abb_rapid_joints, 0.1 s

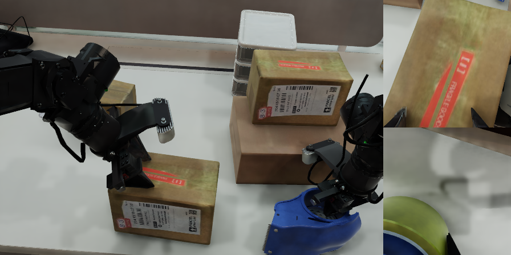R joints 7 100 66 -53 -6 -22, 309 -249 33, 2 10 -99, 46 -89 -8, 21. L joints -24 92 71 -46 26 49, 302 89 123, 11 -55 -83, -98 -22 1, 56. Camera -117 10 623, 73 1 -69, 5 -100 3
T_ROB_R: MoveAbsJ [7.3,99.8,65.8,-53.0,-6.1,-21.6], vmax, fine, tool0;
T_ROB_R: g_MoveTo 21.1;
T_ROB_L: MoveAbsJ [-23.6,91.7,70.8,-45.9,26.1,48.9], vmax, fine, tool0;
T_ROB_L: g_MoveTo 56.1;

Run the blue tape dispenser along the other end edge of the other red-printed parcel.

T_ROB_R: MoveAbsJ [7.4,99.7,66.6,-53.9,-5.6,-21.5], vmax, fine, tool0;
T_ROB_R: g_MoveTo 0.0;
T_ROB_L: MoveAbsJ [-23.7,93.0,69.3,-48.1,24.5,48.7], vmax, fine, tool0;
T_ROB_L: g_MoveTo 57.2;
